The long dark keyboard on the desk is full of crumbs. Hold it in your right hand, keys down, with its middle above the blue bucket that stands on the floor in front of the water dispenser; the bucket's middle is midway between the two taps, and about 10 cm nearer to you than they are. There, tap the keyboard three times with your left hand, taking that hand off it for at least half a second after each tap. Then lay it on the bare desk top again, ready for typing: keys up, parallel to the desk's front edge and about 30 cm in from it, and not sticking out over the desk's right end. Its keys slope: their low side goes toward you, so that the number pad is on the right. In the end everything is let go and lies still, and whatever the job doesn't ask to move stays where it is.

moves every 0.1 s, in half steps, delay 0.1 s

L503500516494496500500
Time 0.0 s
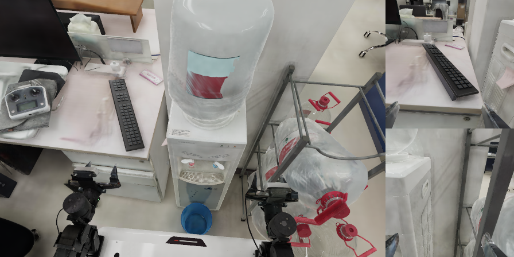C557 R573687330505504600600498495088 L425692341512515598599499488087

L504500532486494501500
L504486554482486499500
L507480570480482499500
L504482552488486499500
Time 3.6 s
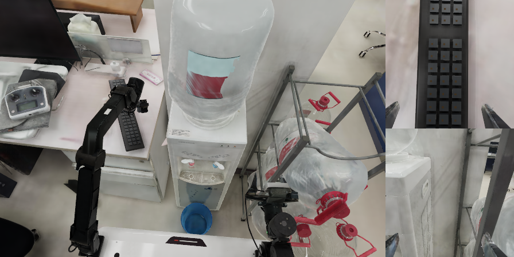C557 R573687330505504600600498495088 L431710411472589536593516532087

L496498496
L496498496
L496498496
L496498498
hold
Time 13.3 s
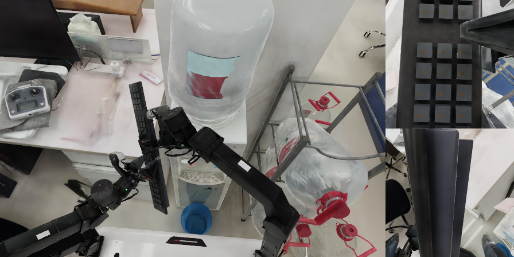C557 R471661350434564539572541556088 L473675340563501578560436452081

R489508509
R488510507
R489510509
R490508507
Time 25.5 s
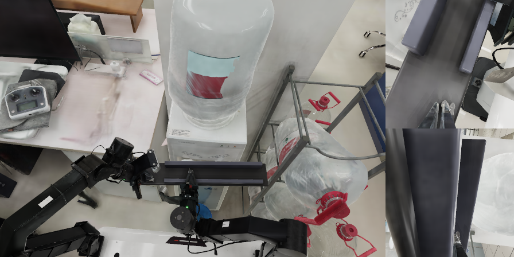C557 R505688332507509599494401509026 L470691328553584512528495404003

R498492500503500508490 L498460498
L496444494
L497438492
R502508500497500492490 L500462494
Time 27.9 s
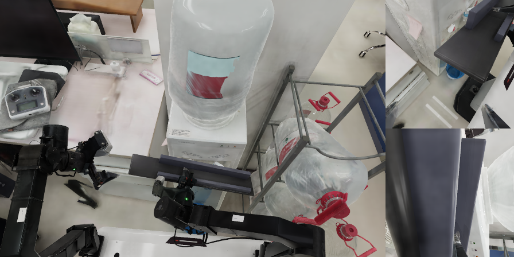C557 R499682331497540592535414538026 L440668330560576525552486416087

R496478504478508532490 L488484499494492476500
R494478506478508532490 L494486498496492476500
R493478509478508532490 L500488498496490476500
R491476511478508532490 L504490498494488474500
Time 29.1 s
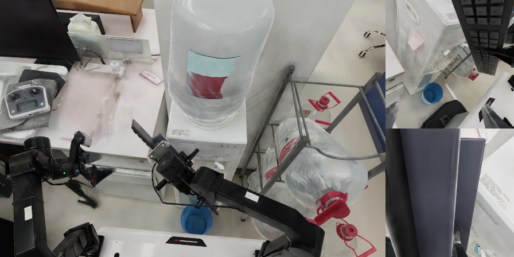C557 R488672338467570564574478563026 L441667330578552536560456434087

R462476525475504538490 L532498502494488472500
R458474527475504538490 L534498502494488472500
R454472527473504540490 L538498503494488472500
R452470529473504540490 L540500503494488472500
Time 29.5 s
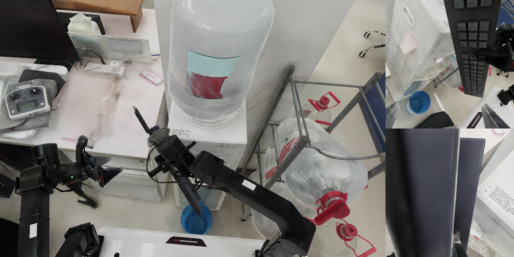C557 R481670343454571553578503563026 L448668330581542541558445440087

R452470529475502540490 L544502505492488474500
R454472527476502536490 L541504509493488478500
R459474521482500531490 L531504514495488484500
R467474514486500525490 L525504516497490488500
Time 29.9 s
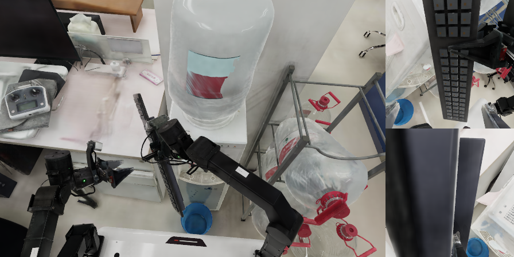C557 R475668349443569545577525559026 L456670329584533543554435446087

R473476510489500521490 L521504515497494492500
R476476508491500519490 L517502513500494496500
R478478507493500519490 L515502511
R478478506493500517490 L513504509502496498500
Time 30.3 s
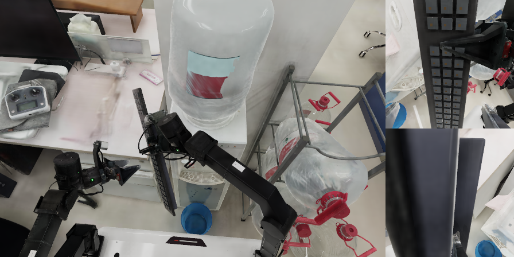C557 R472667351440568542576532557026 L460671331584531545553433448087

R478478506493498517490 L511504509
R480476505493498517490 L511504509500498496500
R482478503495498516490 L511502509
R484480501495498514490 L506502506
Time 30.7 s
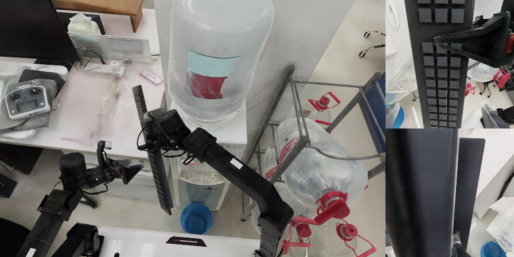C557 R471667352438567540575536555026 L462672332584530546552431450087

R486480499497498512490 L502500504
R488480499499498512490
R488480497499498512490
R488480497499498512490
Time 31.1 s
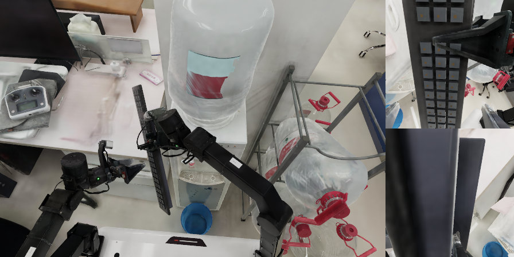C557 R470666353437566540574538555026 L463672333584530546552431450087

R492482497499500510490
R496488498
R498490500
R498494498
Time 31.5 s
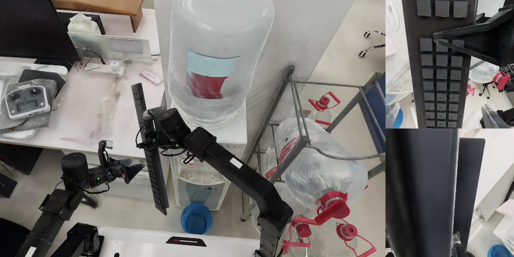C557 R469665352434564539573541555026 L463672333584530546552431449087

hold
hold
hold
hold
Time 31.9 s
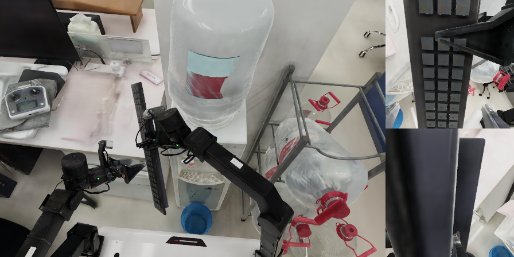C557 R469664352434564539573541555026 L463672333584529546552431449087

hold
L508504503500500502500
L515508507500500504500
L523512514500500506500
L525514518
L523512518498498502500
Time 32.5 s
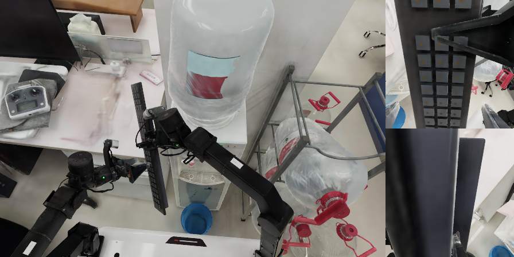C557 R469664352434564539573541555026 L467675335583533545554434448087

L511504511
L509502509
L513502509
L513502509
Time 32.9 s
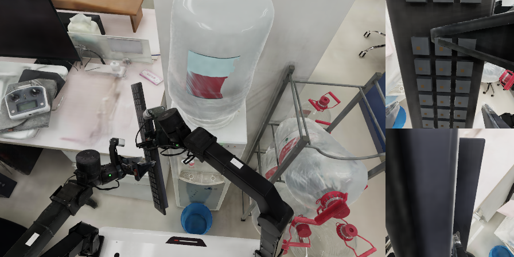C557 R469664352434564539573541555026 L470676337583533545555434449087

L511502509
L511504509
L513504509
L509502507
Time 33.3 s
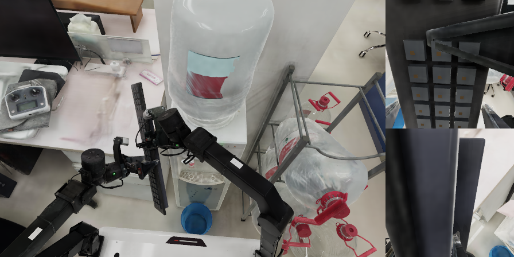C557 R469664352434564539573541555026 L472677338583533545555434449087

L502500504
hold
hold
hold
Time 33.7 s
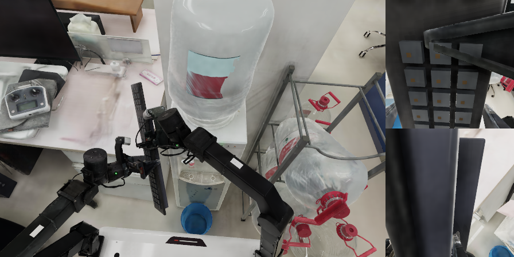C557 R469664352434564539573541555026 L472677338583533546555433449087

hold
L500498500500500502460
L500498500500500502460
L500498500500500502460
L500500502500500502460
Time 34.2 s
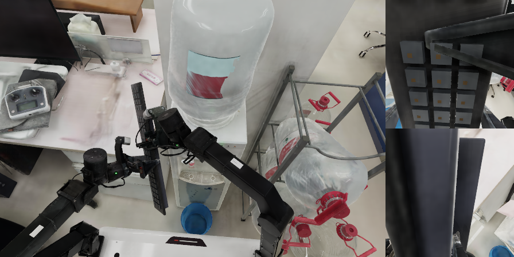C557 R469664352434564539572541555026 L472677338582533546555433449081

L500500502500500500460
hold
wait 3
R502500500500500498537
R502500500500500498537
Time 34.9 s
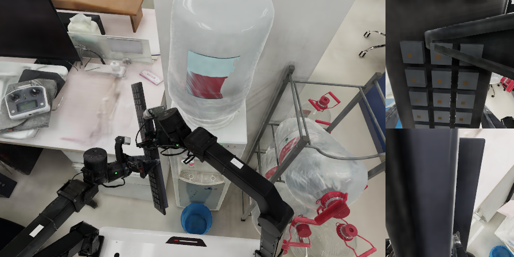C557 R469663353433563540572542555032 L472678338582534545555433450081

R510498493500500498529 L500496500
R519504489496498494510 L504480502508502495490
R539494479495500492500 L492474505512504499490
R554482470495500492500 L478478507512506503490
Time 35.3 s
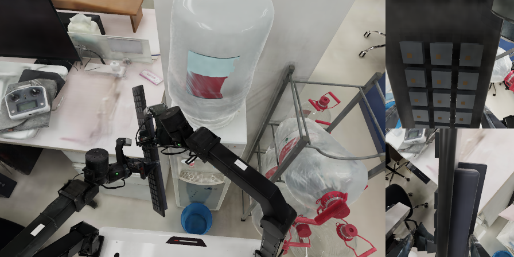C557 R470658351431560540571543557062 L471680338581537545557434452081

R547492479495500492500 L480482503508506505490
R547498479493500490500 L466486506511510513490
R552498474491502487500 L447488510513516519490
R548496475493502488500 L451490511513514519490
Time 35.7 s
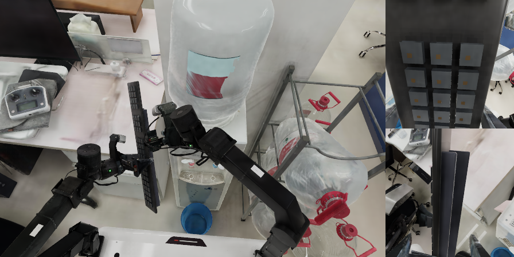C557 R478650346431560540570543557062 L463677342579541546561441447081

R549492477495502490500 L455492509513518521490
R554492474493500490500 L451492511514522523490
R545498479493500488500 L461492509511518519490
R533504486493500490500 L463494511511520521490
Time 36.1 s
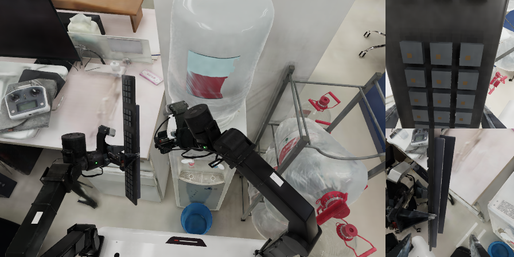C557 R486642341430559541570543557062 L451677347573550546567456440081

R527514490493502488500 L457494517514524523490
R522518493493502490500 L467494512511520515490
R514520497495502490500 L471494512511522517490
R510526501493502490500 L463492521511522521490
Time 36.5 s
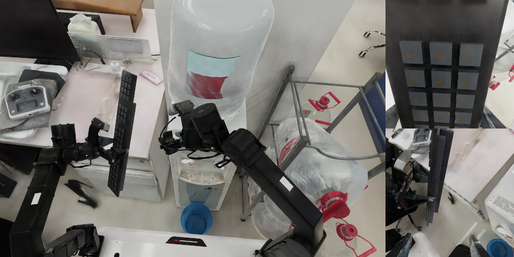C557 R488640339430559541570543557062 L442677352568559542567471432081

R508528501493502490500 L475492514509518513490
R508528503493502490500 L473496518509516515490
R508528503493502490500 L466498526509520521490
R506524504495500492500 L473496520509514515490
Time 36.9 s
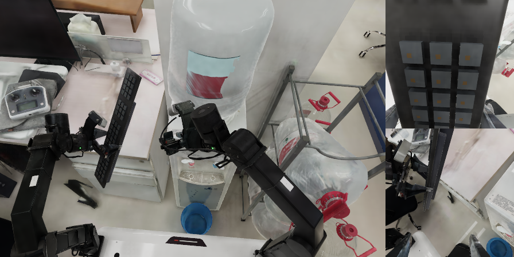C557 R489642339432561540571543556062 L434676359562566542564488424081

R504514502 L475500520509514515490
R502508502 L472498528509518519490
R500504500 L477498522507514516490
L478500524507514516490
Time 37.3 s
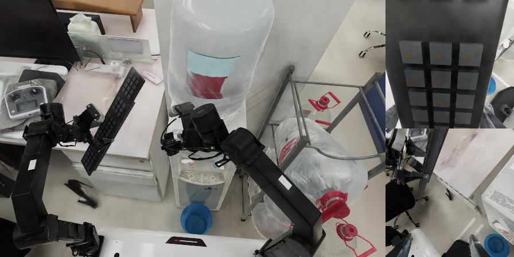C557 R489643339433563539572542556062 L426677366553573543559504420081

L474502534507516520490
L480500525507512514490
L478502528507512516490
L477502540509516519490
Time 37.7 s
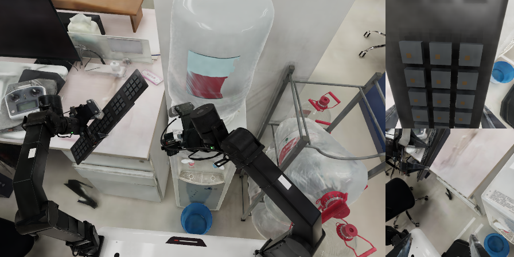C557 R489644339433563539572542556062 L420678373547577543552516416081

L482502531509514515490
L480506533509514517490
L477506544509514519490
L480504535509512515490
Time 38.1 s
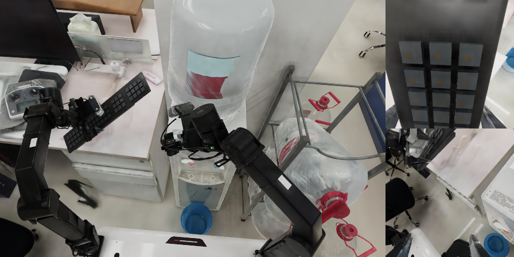C557 R489644339433563539572542556062 L414680383538581545542529414081

L483506537509512517490
L481508547511514519490
L483508545509512517490
L481510547509512519490
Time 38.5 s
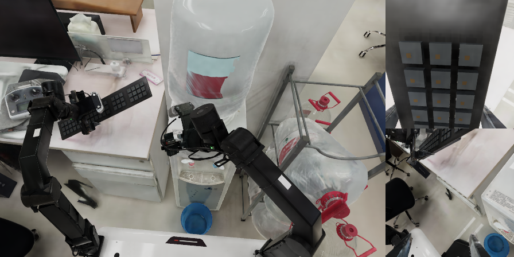C557 R489644339433563539572542556062 L409682392529583548531540414081

L484512553511514519490
L484514553511512519490
L482516553509512519490
L482518557511512519490
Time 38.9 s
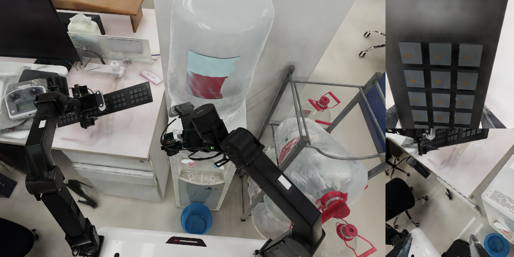C557 R489644339433563539572542556062 L405687403521583551518548414081

L482520563511512521490
L491508539507508512490
L493508539507508512490
L491516549509508511490
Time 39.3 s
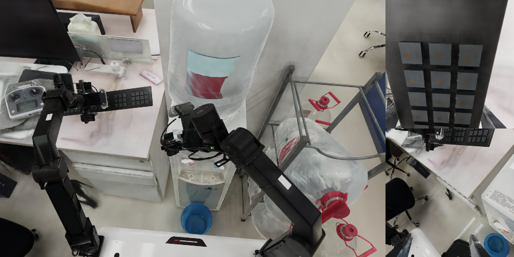C557 R489644339433563539572542556062 L402691413515582555508554416081

L488528561511508515490
L493516539507506512490
L493512539507506510490
L493516551509506509490
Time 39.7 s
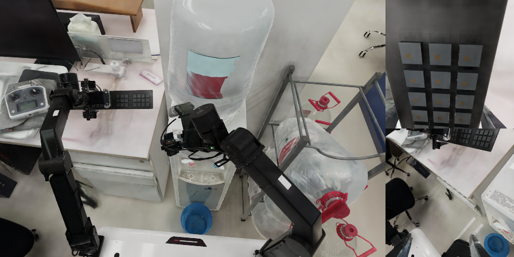C557 R489644339433563539572542556062 L399698423511581557499558418081

L492530561509506511490
L494522536505504508490
L496520534504502506490
L495522544506502506490
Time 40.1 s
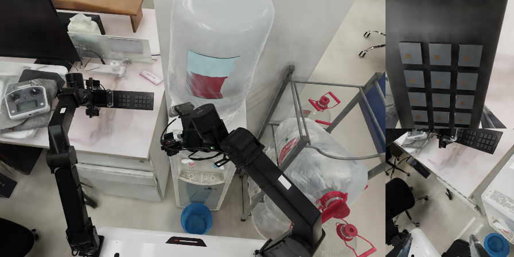C557 R489644339433563539572542556062 L398705431508580559494559420081

L495532550506504506490
L498524532
L498516522
L497510520504500502490
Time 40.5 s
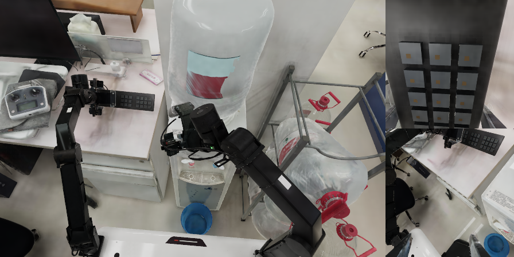C557 R489644339433563539572542556062 L397714439506580560491560421081

L499512520
L499512516
L501504514
L499496512
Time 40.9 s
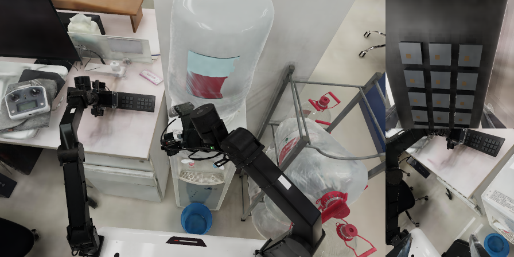C557 R489644339433563539572542556062 L397719441506580560490560421081

L501490508
L500494506
L500498506
L500502506
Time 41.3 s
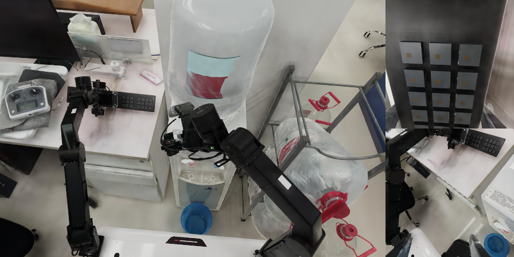C557 R489644339433563539572542556062 L396720443505579561490561422081

L500506504
L500506502
L500504500
L502504498
